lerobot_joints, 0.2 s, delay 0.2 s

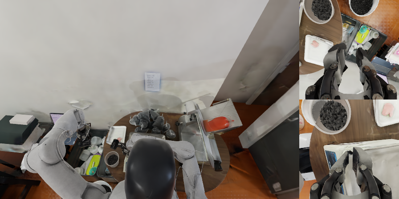R joints 6 -92 -7 -81 -4 3 58, 359 205 187, 10 46 -88, 99 -14 4, 7. L joints -70 -51 96 -82 115 -13 78, 349 460 297, -24 -12 -96, -46 89 0, 18. Camera -42 -8 1214, 69 4 -72, 8 -100 2
{"right_j1.pos": 6.2, "right_j2.pos": -92.5, "right_j3.pos": -7.2, "right_j4.pos": -81.5, "right_j5.pos": -3.6, "right_j6.pos": 3.4, "right_j7.pos": 57.6, "right_grip.pos": 6, "left_j1.pos": -69.7, "left_j2.pos": -50.7, "left_j3.pos": 95.8, "left_j4.pos": -81.9, "left_j5.pos": 114.8, "left_j6.pos": -12.9, "left_j7.pos": 77.8, "left_grip.pos": 15}

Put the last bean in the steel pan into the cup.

{"right_j1.pos": 3.3, "right_j2.pos": -101.0, "right_j3.pos": -3.8, "right_j4.pos": -76.7, "right_j5.pos": -3.9, "right_j6.pos": 8.9, "right_j7.pos": 54.9, "right_grip.pos": 0, "left_j1.pos": -69.7, "left_j2.pos": -50.7, "left_j3.pos": 95.8, "left_j4.pos": -81.9, "left_j5.pos": 114.8, "left_j6.pos": -12.9, "left_j7.pos": 77.8, "left_grip.pos": 16}
